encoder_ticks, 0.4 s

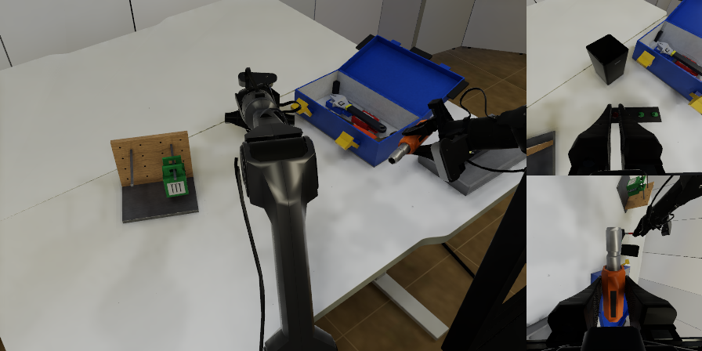R joints 62 64 -27 -75 39 13, 236 -136 187, 80 24 -55, 54 13 83, 32. L joints -27 127 -102 -15 29 22, 518 24 115, 53 -41 -75, -61 -79 0, 8. Camera -230 524 803, 61 -41 -68, -56 -83 0
2755,2778,1746,1193,2491,2191,32,1746,3494,887,1882,2374,2299,8

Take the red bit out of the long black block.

2755,2778,1746,1193,2491,2191,0,1712,3403,951,1975,2548,2155,4
